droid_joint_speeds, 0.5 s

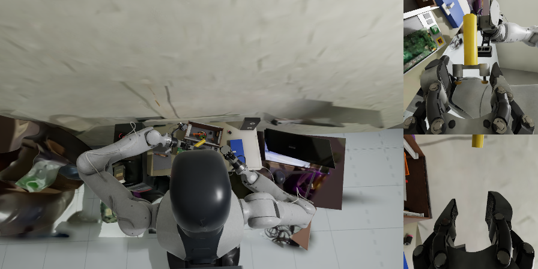R joints -96 -31 49 -108 -147 43 3, 336 -142 172, 74 65 18, -12 -14 98, 45. L joints -14 -42 34 -102 -52 -22 -35, 337 30 222, -15 -86 -48, -38 -40 83, 59. Camera 70 -22 1280, 31 0 -95, -5 -100 -2

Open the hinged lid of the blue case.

[0.12, 0.02, 0.00, -0.05, 0.27, -0.44, -0.01, 0.67, -0.20, 0.19, 0.09, -0.02, 0.20, 0.14, -0.14, 0.85]
